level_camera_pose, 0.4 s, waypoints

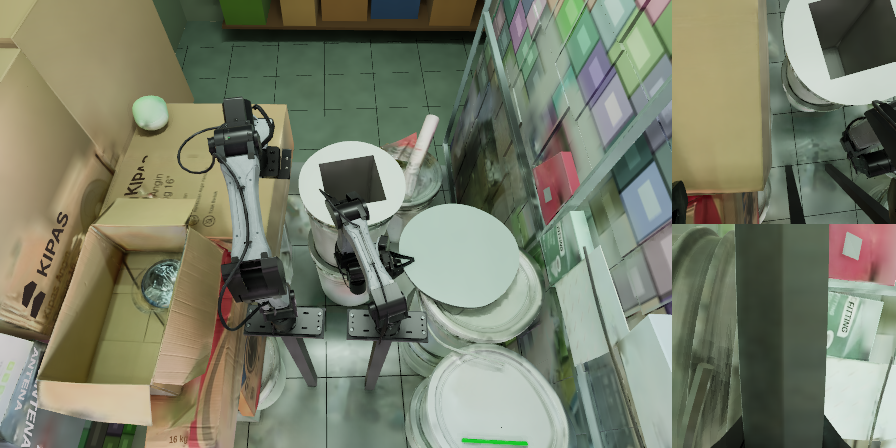R 203 1192 541, 99 -3 17, -4 -99 9, 20. L -186 780 601, 5 89 46, 100 -2 -7, 98. Camera 2060, -2 87 50, 100 2 0
R551798385599497517496401509020 L453695400505589546600498493098

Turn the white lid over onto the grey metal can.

R549785385598498517497401510000
